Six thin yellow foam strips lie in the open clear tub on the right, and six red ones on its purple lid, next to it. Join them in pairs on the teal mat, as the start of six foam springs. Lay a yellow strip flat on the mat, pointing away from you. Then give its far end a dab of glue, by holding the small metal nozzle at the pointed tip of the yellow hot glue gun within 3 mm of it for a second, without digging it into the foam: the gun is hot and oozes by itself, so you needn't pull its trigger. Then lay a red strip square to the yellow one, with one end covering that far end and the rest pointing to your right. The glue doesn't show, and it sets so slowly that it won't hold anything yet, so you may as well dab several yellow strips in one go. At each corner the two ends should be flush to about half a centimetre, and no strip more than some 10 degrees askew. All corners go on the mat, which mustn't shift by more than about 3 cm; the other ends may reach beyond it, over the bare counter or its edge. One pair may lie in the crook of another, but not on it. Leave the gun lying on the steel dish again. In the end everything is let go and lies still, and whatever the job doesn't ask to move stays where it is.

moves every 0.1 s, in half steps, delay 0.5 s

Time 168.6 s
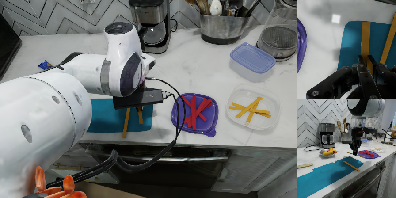C555 R471661348498600498401498488011e451550240

R537548491
R539546490
R530534491
R522522490
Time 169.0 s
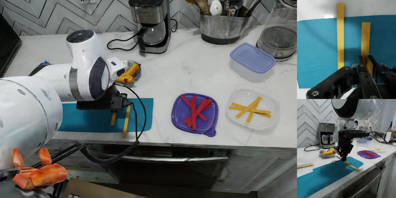C555 R446666350499600500400499506011e449550242

R518514491503496497490
R517508493503494497490
R518508491503494497490
R516508490503496497490
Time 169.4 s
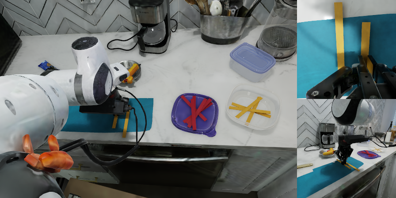C555 R447671350498600499400499510011e449549245

R516506490
R511502493
R506498494
R503494497
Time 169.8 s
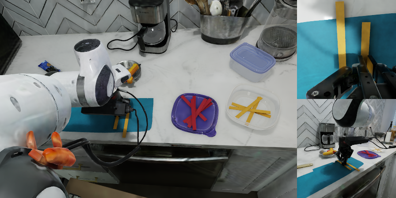C555 R448673350498600499400498510011e449549246

R501494498
R501496498
hold
hold
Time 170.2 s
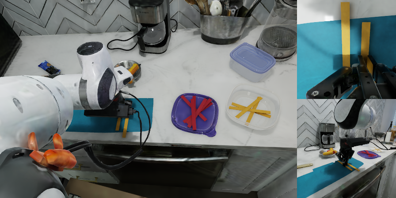C555 R450674349499600500400499509011e449549246

hold
hold
hold
hold
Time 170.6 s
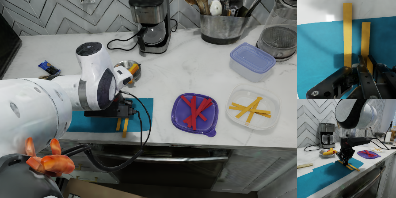C555 R450673349499600501400499508011e449550245

R499502502498500499514
R499502502498500499510
R499502502498500499510
hold
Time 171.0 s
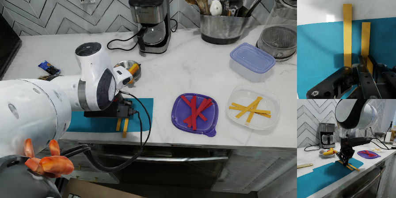C555 R450673349500600501400500508011e449550245

R524456504
R549412506
R616408513500508500500
R672416515501512503500
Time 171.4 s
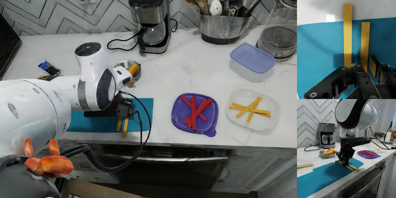C555 R450673349500600501400500507020e448550244

R702448512499522502500
R707474512497530503500
R691484515496532505500
R680488522496532505500
